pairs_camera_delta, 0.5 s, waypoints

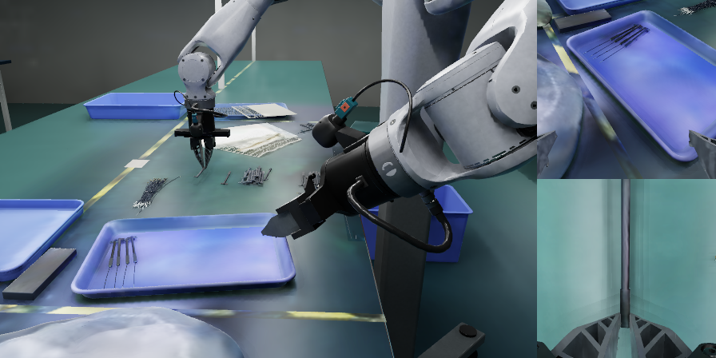R -169 -39 1213, 0 94 34, -100 -3 9, 4. L 26 50 556, -65 42 63, 55 -32 77, 83. Camera 398, -1 -94 -34

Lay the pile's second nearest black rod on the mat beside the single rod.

R: position x=-1 y=+10 z=+4 rotation rx=+0.2 ry=+0.1 rz=+0.0 grip=+12
